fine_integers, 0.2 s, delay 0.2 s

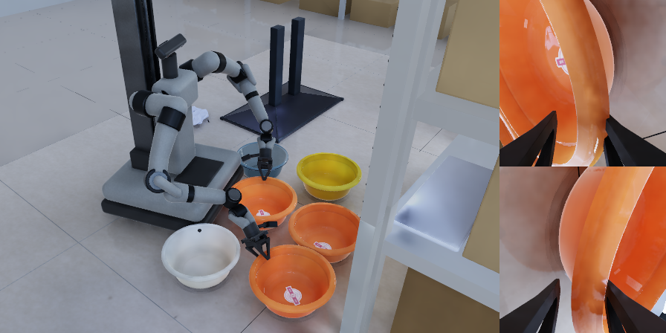R 477 -306 105, 58 -31 -75, 67 -34 66, 37. L 329 147 118, 18 -65 -74, -19 71 -68, 38. Camera 830 -1457 1333, -28 78 -56, 94 34 0
47740,-30622,10503,21180,12913,4735,3745,32897,14684,11789,-3781,28111,-10977,3777

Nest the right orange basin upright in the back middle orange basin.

48754,-30960,10342,21080,12845,4965,3820,32818,14196,11002,-3835,28269,-10790,3781
